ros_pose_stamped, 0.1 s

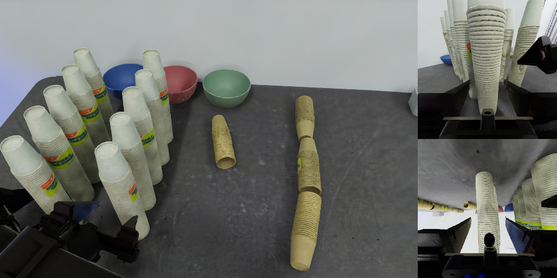R 319 148 130, 85 -17 -50, 23 97 7, 76. L 343 294 100, 77 -63 -11, -63 -77 -1, 76. Camera 72 -47 607, 68 7 -73, 10 -100 0
right_pose: {position: {x: 0.3189, y: 0.1478, z: 0.1296}, orientation: {x: 0.121, y: 0.859, z: -0.027, w: 0.497}}
right_gripper: {position: 0.0759}
left_pose: {position: {x: 0.3428, y: 0.2935, z: 0.1003}, orientation: {x: 0.701, y: -0.252, z: 0.629, w: 0.223}}
left_gripper: {position: 0.0757}

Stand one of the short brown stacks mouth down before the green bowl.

right_pose: {position: {x: 0.3046, y: 0.1511, z: 0.1554}, orientation: {x: 0.161, y: 0.853, z: 0.014, w: 0.496}}
right_gripper: {position: 0.0765}
left_pose: {position: {x: 0.3394, y: 0.2946, z: 0.0992}, orientation: {x: 0.703, y: -0.251, z: 0.627, w: 0.224}}
left_gripper: {position: 0.0760}
